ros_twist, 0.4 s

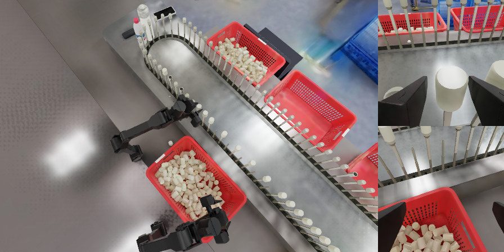R 355 -235 410, 78 0 -63, 0 -100 -1, 86. L 452 291 350, 89 18 -41, 20 -98 0, 40. Camera 241 -93 1342, 12 29 -95, 93 -36 1

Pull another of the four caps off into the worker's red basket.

right_twist: {linear: {x: 0.000, y: 0.000, z: 0.000}, angular: {x: 0.00, y: 0.00, z: 0.00}}
right_gripper: {position: 0.086}
left_twist: {linear: {x: 0.001, y: -0.001, z: 0.000}, angular: {x: 0.00, y: 0.00, z: 0.01}}
left_gripper: {position: 0.000}
